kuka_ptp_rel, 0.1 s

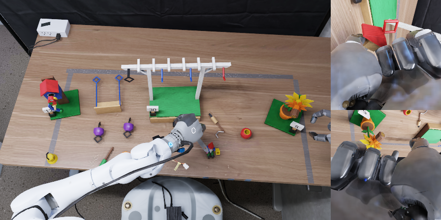R joints -105 -49 57 -114 6 11 44, 400 -424 279, 13 52 -84, -95 30 4, 34, tips -48 -144 236, -44 -184 235, -20 -146 137, 1 -146 132, 19 -154 122. L joints 39 45 56 -137 89 -4 -44, 425 -45 148, 49 9 -87, 63 -73 27, 25, tips -33 153 231, -33 188 233, -8 146 136, 12 148 131, 31 153 121. Camera 26 25 1133, 43 2 -90, 5 -100 0

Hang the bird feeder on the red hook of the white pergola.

R: GRIP(34.8)
L: PTP_REL {A1 -1.64, A2 -0.98, A3 1.20, A4 0.16, A5 2.35, A6 -2.05, A7 -0.33}
L: GRIP(0.0)
